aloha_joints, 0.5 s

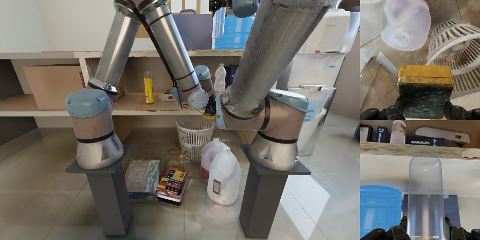R joints 85 -132 128 -157 -80 -3, 403 -163 518, 95 9 -31, -9 100 0, 53. L joints 18 -62 127 -184 -66 -35, 408 -162 24, 53 -30 -79, 49 87 0, 59. Camera -461 3 333, 92 3 -38, 2 -100 -1
[0.314, -1.088, 2.221, -3.214, -1.149, -0.617, 0.68, 1.479, -2.305, 2.233, -2.741, -1.391, -0.046, 0.61]

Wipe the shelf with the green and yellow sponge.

[0.358, -1.056, 2.114, -3.196, -1.226, -0.472, 0.22, 1.479, -2.305, 2.233, -2.741, -1.391, -0.046, 0.16]
